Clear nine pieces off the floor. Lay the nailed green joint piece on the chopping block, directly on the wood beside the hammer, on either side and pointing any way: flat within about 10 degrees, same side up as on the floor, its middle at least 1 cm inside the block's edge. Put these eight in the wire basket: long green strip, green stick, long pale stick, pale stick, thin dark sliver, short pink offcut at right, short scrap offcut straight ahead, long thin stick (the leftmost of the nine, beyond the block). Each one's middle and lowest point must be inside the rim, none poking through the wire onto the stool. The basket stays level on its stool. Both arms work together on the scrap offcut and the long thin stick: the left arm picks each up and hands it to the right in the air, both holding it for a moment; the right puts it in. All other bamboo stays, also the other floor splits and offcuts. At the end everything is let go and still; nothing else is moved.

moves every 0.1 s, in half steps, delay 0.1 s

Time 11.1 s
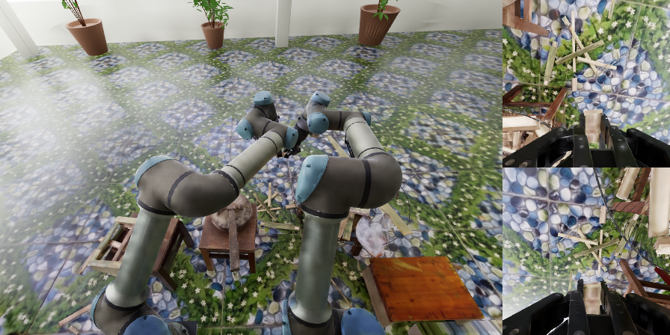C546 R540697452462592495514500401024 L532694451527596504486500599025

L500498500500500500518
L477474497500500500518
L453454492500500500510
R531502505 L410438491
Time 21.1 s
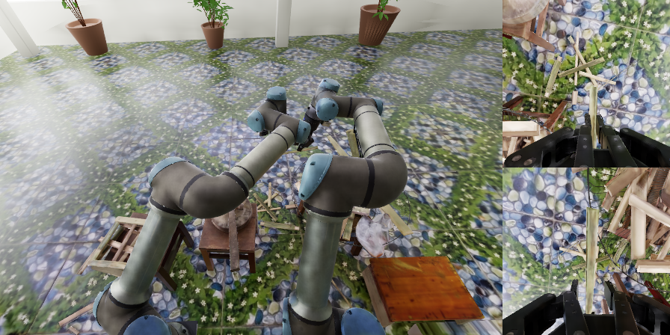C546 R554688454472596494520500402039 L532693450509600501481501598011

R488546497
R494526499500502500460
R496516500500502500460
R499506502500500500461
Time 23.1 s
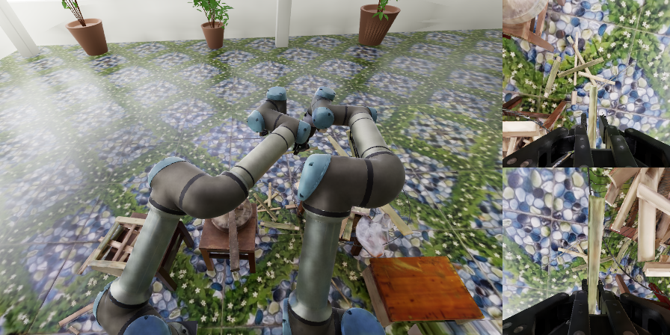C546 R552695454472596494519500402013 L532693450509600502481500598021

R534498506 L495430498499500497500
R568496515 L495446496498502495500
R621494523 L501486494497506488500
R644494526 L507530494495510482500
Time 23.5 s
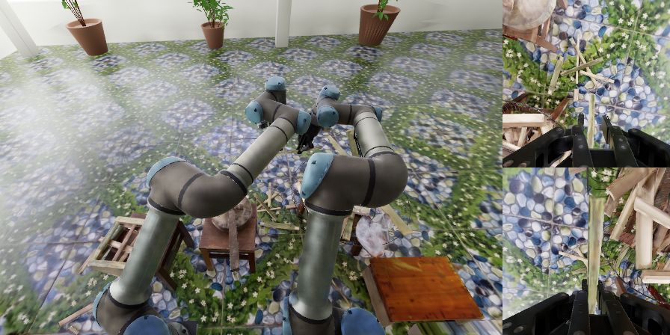C546 R559694455472596494519500402013 L531682449512599501482501598029

R665488522 L512590492495512476506
R665482518 L518616495494512473506
R649472498499504502490 L519642491497512472511
R634464483499506502490 L521646492496512474505
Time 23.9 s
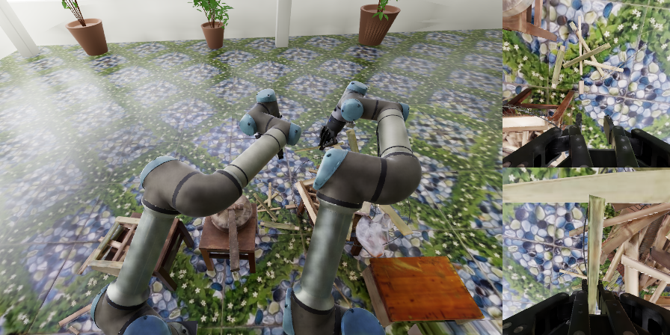C546 R587691458471596494519500402013 L534697448526597497489506599035

R583448447499510502490 L522658490496512474510
R545432422501510503490 L523656493495512476505
R488424388501514503490 L524658491499512478510
R465428377501514503490 L525658489501512478505
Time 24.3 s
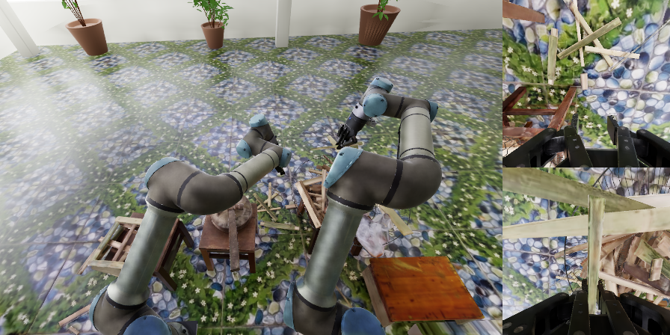C546 R601683448470595495513499401013 L538723447541591492498509600045

R444466379501514503490 L530656487503510479508
R448498394501512503490 L533654484502510481500
R458564422501510503490 L537644481503508488500
R469602442502506501490 L540634478506508492500
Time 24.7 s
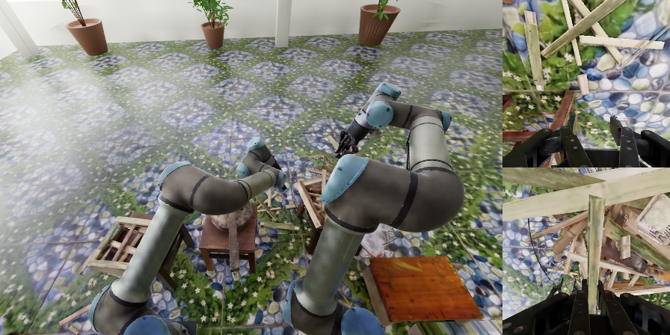C546 R592679428468595498505500400013 L544750445551585491505507600053

R483630469 L543616477508506497500
R491624481 L541606477507506499500
R497600497 L534584478506504501500
R499584497 L527566483506504501500
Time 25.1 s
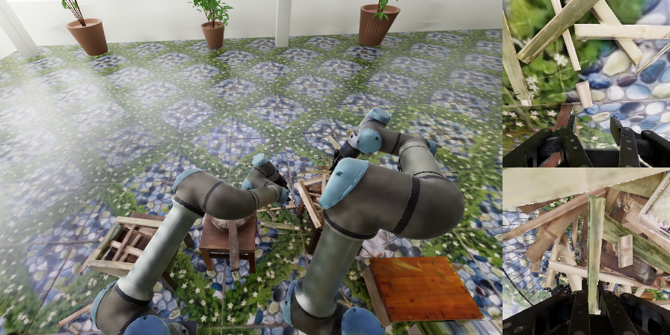C546 R589699421468595499504500400013 L551770441553584493510503599053

R501558503 L516536489
R500548500 L505520493
R502526501499502502514 L499504497
R500512500499502502511
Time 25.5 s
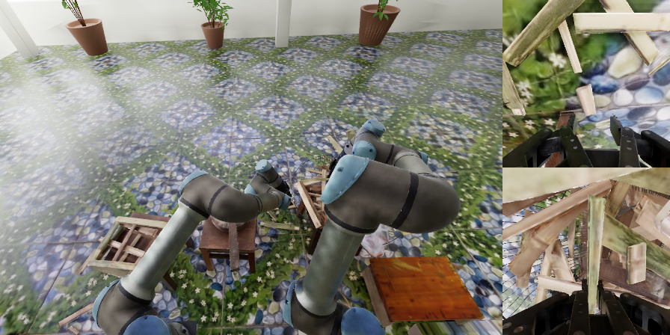C546 R589710421468595499504500400013 L554776440553585494511500599053

R502500501500502500511
hold
hold
hold
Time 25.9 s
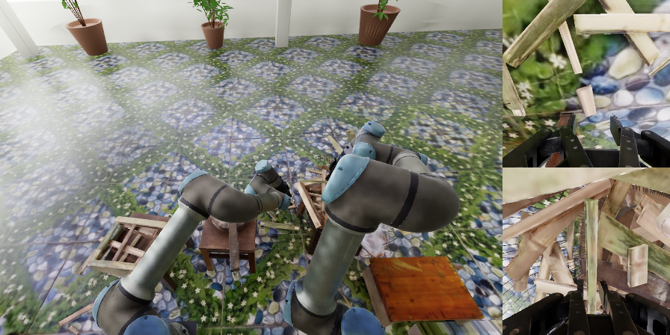C546 R589711421467595499503500400024 L554776439553585494511500599053

hold
hold
R502480501 L508520497500502500500
R504460502 L514540493501504503500
R518422499 L518548493
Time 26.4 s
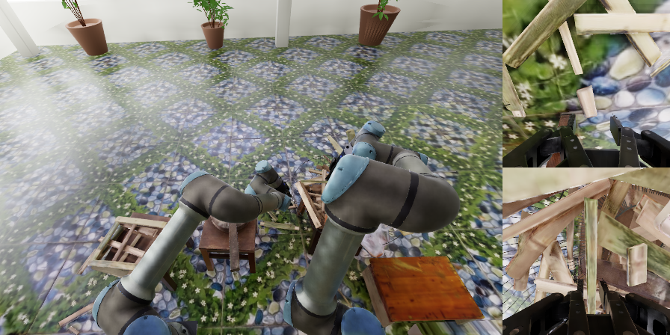C546 R589709421467594499503500400024 L555778439553585493512500599053

R530400496498504499500 L514538493
R562382477497514497500 L511526496
R585382461496524494500 L508520497
R615398442495534491500 L507512499
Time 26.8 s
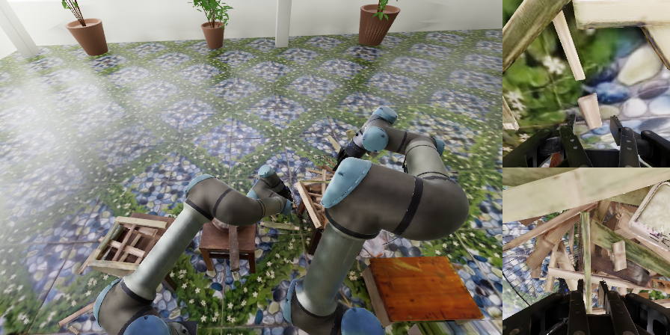C546 R595692419468595499498499400024 L557785438552585493513500599053

R625414435493540490500 L504508500
R635434426493546490500
R637442423495548491500
R639452422495550491500
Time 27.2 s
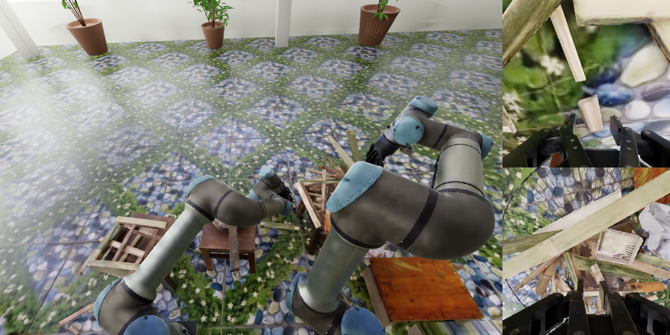C546 R618677407474596503473496404024 L558787437552585493513500599053

R638458419495550491500
R641462418495550491500
R642462416497550492500
R641464418498550495500
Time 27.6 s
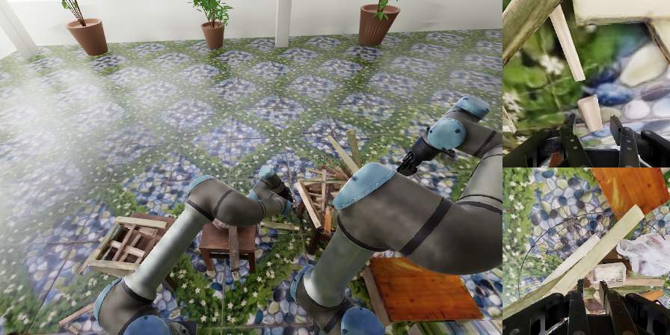C546 R642670393480598508445495417024 L558786437552585493513500599053

R642464416499552493500
R641464418501552494500
R641466418501552494500
R626468427502546496500
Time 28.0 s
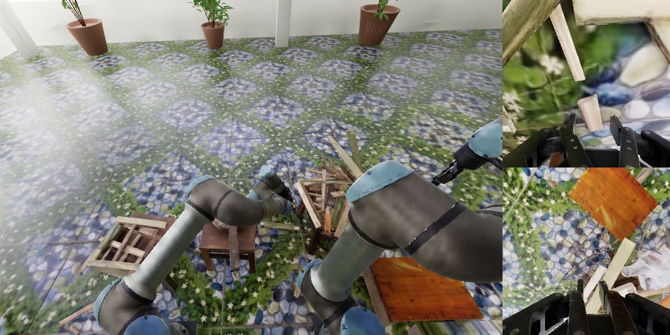C546 R667663378487598512421498439024 L558786438552585493513500599053

R614476434501540498500
R585484450501530498500
R568488460501524498500
R535496480500512500500
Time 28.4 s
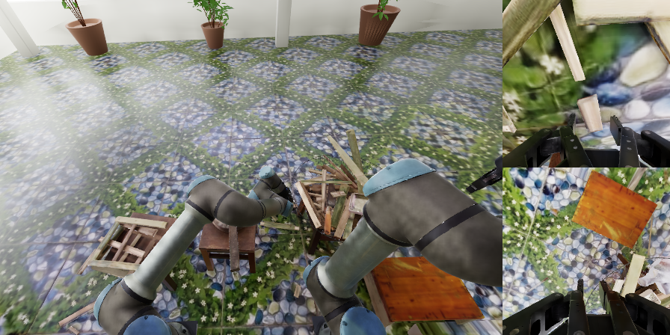C546 R686659367493599515409500459024 L558786438552585493513500599053

R517498490
hold
hold
hold
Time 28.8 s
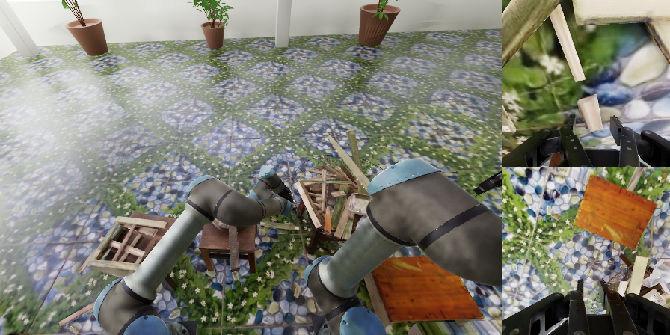C546 R689658366493599516407499462024 L558786438552585493513500599053

L500500500500500500460
L500500500500500500460
L500500500500500500460
L500500500500500500466
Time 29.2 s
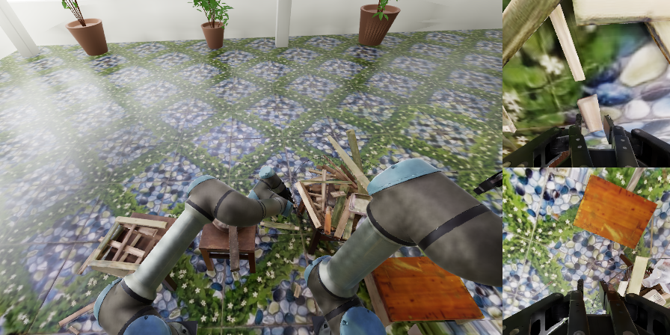C546 R689658366493599516407499462024 L558786438552585493513500599031

L500500500500500500473
L500500500500500500473
L489472504501500498473
L481446509
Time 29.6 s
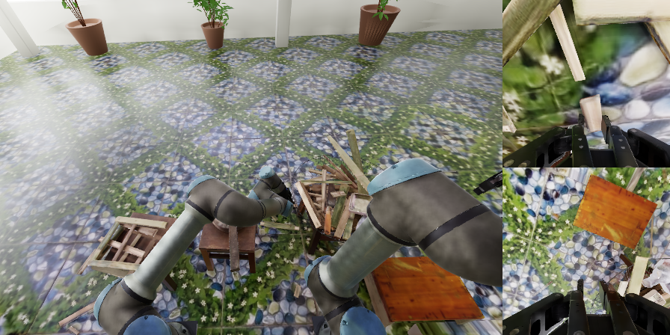C546 R689658366493599516407499462024 L558786438552585493513500599028

L468410514
L464396517498500499490
L461390514
L464392512497500497490
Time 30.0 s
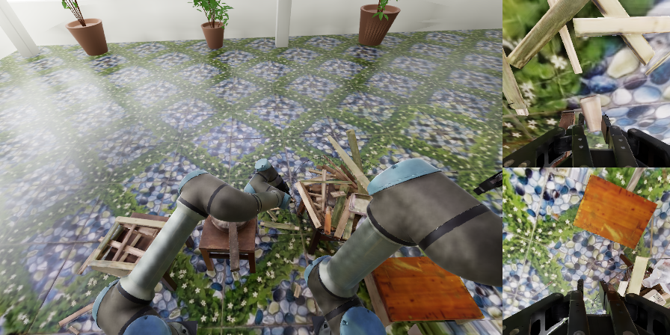C546 R689658366493599516407499462024 L552772440552585493513500599028

L464388508
L462380507499498497490
L460362502
L459348499498496499490
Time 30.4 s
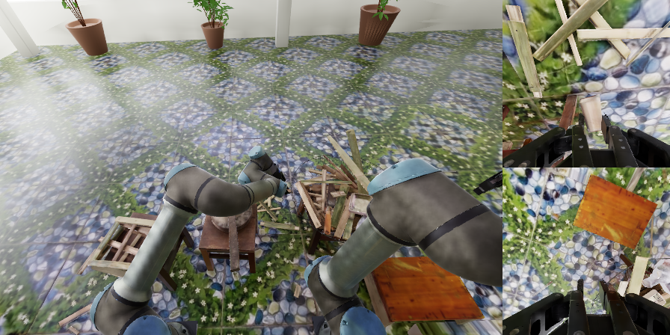C546 R689658366493599516407499462024 L546752441553584493512501599028

L464338493
L468336488498496499490
L480346480
L486356476500496500490
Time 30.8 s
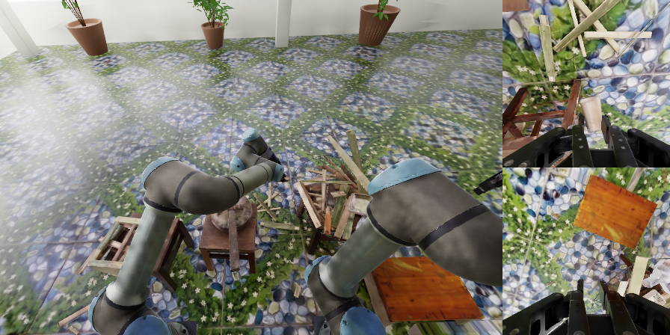C546 R689658366493599516407499462024 L540728440554584493510502599028

L501380472
L512396468
L527412464
L536416459
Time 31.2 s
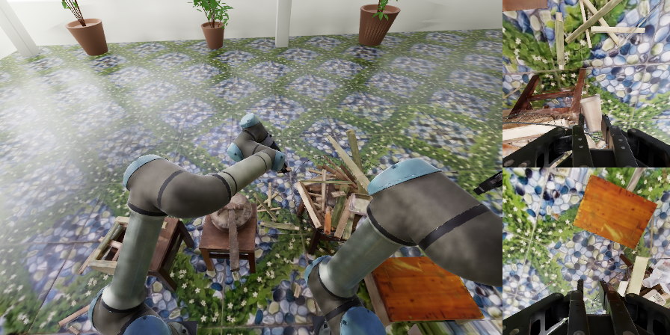C546 R689658366493599516407499462024 L540704435554584493509502600028

L558414443
L575410428
L598416412502504501490
L606424409
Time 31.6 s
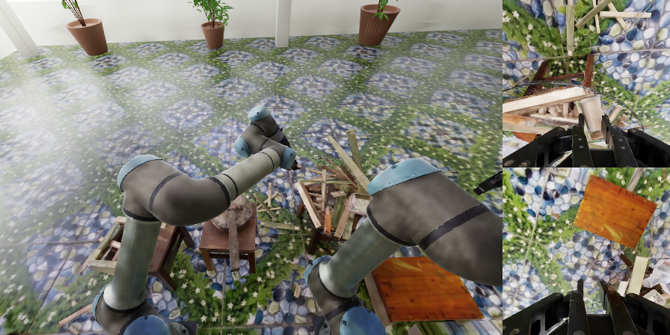C546 R689658366493599516407499462024 L551689425554584494509502600027

L617440403502506501490
L619448404
L622476401502504501490
L624496402502504501490
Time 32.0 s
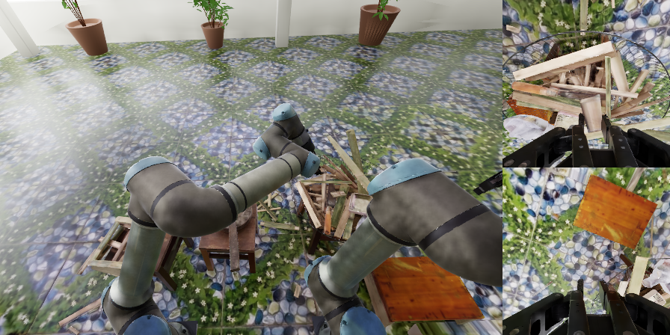C546 R689658366493599516407499462024 L572679408553585493512501599027

L608542414
L591580428502504501490
L557608455
L537612470
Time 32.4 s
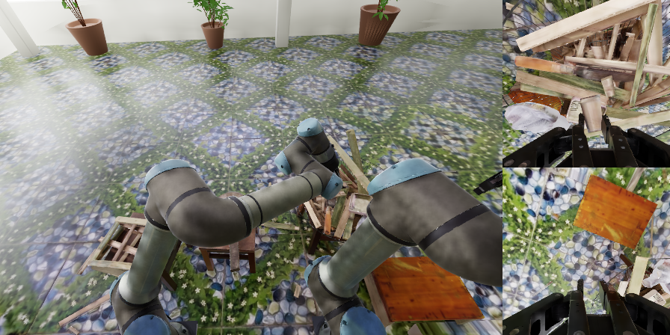C546 R689658366493599516407499462024 L589685394553585492513500599027

L511598490
L505578493
L498556499
L498546499
